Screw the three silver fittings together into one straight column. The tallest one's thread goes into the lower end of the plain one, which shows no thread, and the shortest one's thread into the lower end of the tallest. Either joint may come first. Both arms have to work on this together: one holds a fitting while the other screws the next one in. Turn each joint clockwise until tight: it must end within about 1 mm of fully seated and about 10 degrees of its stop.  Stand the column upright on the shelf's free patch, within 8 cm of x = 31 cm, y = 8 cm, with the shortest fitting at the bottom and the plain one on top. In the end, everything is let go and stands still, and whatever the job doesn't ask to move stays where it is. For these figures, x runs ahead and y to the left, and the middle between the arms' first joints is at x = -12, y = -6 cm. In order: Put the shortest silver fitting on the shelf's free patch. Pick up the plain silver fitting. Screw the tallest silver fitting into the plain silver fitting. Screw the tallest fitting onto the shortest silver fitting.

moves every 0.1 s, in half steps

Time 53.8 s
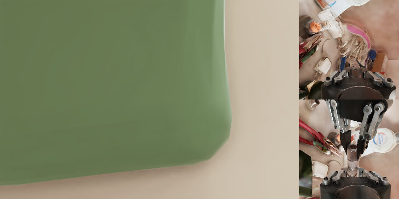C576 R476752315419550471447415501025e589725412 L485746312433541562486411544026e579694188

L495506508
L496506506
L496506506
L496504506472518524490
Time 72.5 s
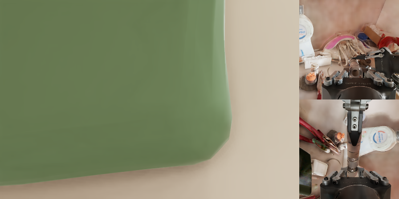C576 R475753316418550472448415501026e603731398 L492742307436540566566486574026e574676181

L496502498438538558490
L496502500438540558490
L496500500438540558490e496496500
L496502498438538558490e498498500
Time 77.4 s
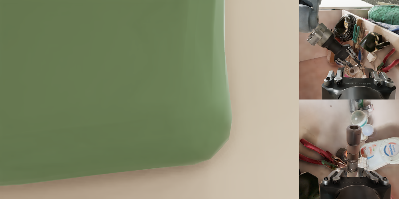C576 R479756302433561458431428508026e599735387 L515733279454546576505587451049e609649174

R509516450485492479490 L508494464
R514524439482490471490e457506477 L497498486
R504514462487494481490e464502496 L498498498
R504516464489494483490
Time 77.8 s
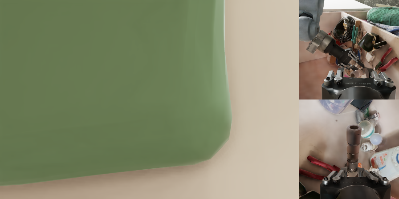C576 R481759293444565449421440510026e592736384 L516733276454546576504587451049e612647174

R516528445484492475490
R509518460487494483490
R508522464487494481490e470498496
R515530447482490473490e458498493
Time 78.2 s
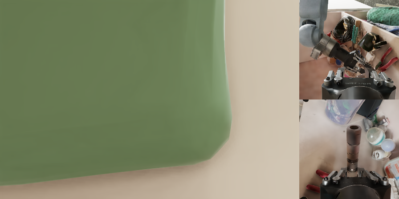C576 R484764283459567438411457512026e587736380 L516733276454545576504587451049e612647174

R506524464489494483490
R508526462489494481490
R518532445482490473490e465498482
R508524462487494483490e468496500
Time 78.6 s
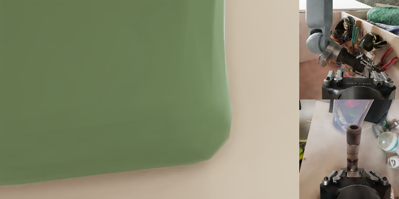C576 R487769274473565429405472511026e580736378 L516733276454545576504587451049e612647174

R506532472491494483490
R515534459483492477490
R508530462485494481490
R506532476489494485490e465492508
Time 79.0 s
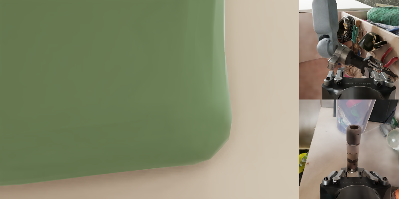C576 R489774268485561423401486508026e575735376 L516732276454545576504587451049e612647174

R506526476489494485490e461488518
R503530486495494488490
R505520482493496492490
R507514480492496494490
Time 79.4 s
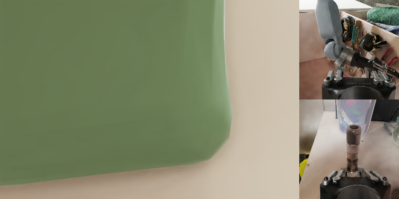C576 R489780265492559420400494506026e569734378 L516732276454545576504587451049e612647174

R507510484494496494490e477492511
R503506486494498494490e473488518
R502510494
R506512492
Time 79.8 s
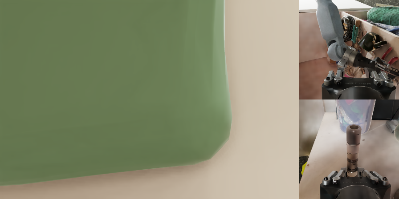C576 R489782265494558419400498506026e566732380 L516732276454545576504587451049e612647174

R505508490
R505506490e489494511
R507502490e489494511
R506502494
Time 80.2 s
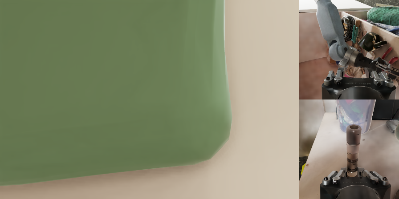C576 R489782264494557418400498505026e564731382 L516732276454545576504587451049e612647174

R506502494
R506502494
R506502494
R504502494
R504502496
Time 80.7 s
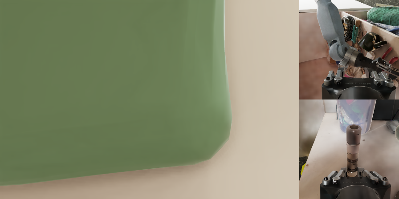C576 R489782264494557418400497505026e564731381 L516732276454545576504587451049e612647174

R504502498
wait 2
R502500498500498500531
R502500500500498500531
R500500500500500500526
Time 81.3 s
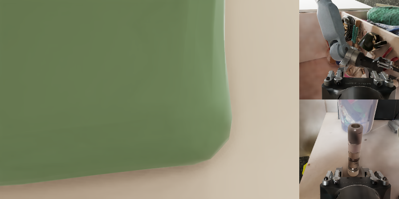C576 R490783263495557418400498504047e564731381 L516732276454545576504587451049e612647174

R496496500500502502509
R496496500
hold
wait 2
R498480526
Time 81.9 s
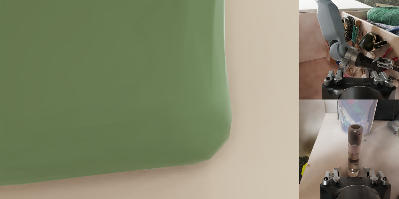C576 R490782264495557418400497505055e565731382 L516732276454545576504587451049e612647174

R499462550
R498448558
R503442550
R503438546e501484550
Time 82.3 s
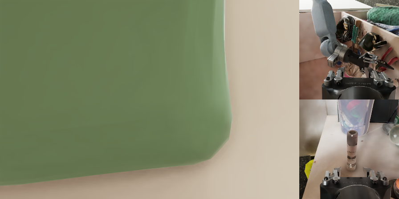C576 R490773275494557418400498505055e566730391 L516732276454545576504587451049e612647174

R503438544e499482548
R502462526
R500484504
R504498496
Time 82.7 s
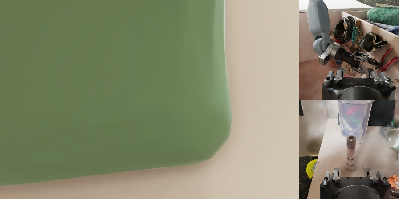C576 R490766280494557418400497505055e566728397 L516732276454545576504587451049e612647174

R504500496
R502500496
R502500496
hold
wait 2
